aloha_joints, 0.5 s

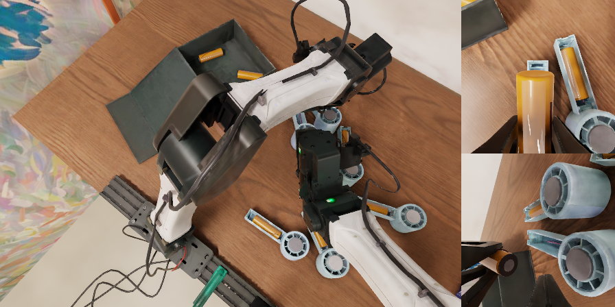R joints 54 114 69 12 23 90, 372 136 106, 77 37 -52, -33 -46 -82, 0. L joints -17 112 91 -54 -22 -58, 430 196 120, 33 30 -90, 71 -70 3, 21. Camera 57 118 704, 26 21 -94, 61 -79 -1
[-0.297, 1.947, 1.588, -0.945, -0.384, -1.021, 0.22, 0.943, 1.989, 1.197, 0.213, 0.397, 1.567, 0.00]

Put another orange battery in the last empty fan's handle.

[-0.298, 1.961, 1.583, -0.942, -0.386, -1.022, 0.10, 0.943, 1.989, 1.197, 0.213, 0.397, 1.567, 0.00]
